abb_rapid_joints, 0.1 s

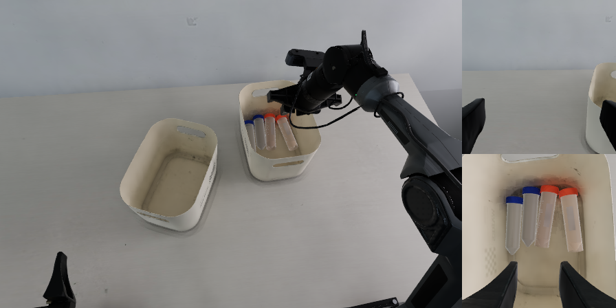R joints 6 110 -97 9 59 10, 465 -223 196, 36 15 -92, -8 -98 -19, 36. L joints -2 3 -7 -2 14 6, 186 294 260, 99 -4 -12, -5 -100 -6, 99. Camera 46 -1 733, 51 -9 -85, -18 -98 0
T_ROB_R: MoveAbsJ [6.1,110.3,-96.8,8.7,59.3,10.0], vmax, fine, tool0;
T_ROB_R: g_MoveTo 35.6;
T_ROB_L: MoveAbsJ [-2.3,3.0,-6.6,-1.6,14.2,5.6], vmax, fine, tool0;
T_ROB_L: g_MoveTo 99.4;

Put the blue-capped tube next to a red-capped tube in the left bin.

T_ROB_R: MoveAbsJ [8.2,118.6,-108.8,11.9,64.0,14.9], vmax, fine, tool0;
T_ROB_R: g_MoveTo 36.2;
